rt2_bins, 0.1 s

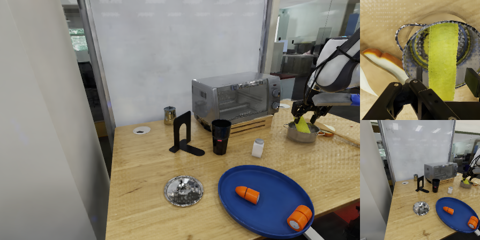R 434 -337 78, 15 -18 -97, 76 66 0, 62. Camera 291 528 422, 68 -61 -41, -68 -73 -4

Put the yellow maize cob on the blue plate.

0 128 128 126 128 128 128 74
